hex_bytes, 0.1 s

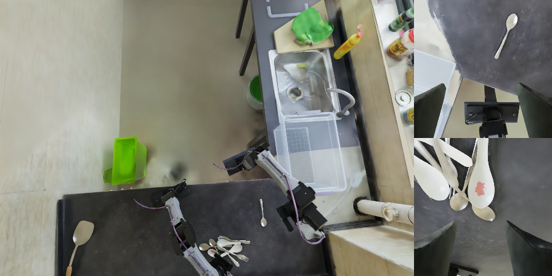R 33 1265 -417, 10 100 2, -56 7 -82, 60. L 372 1052 -145, 19 88 -43, -90 -1 -43, 87. Camera 1348, 0 99 17, 100 0 0

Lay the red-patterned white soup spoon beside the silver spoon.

80E82187A87E7A88134E6800800800800800800000
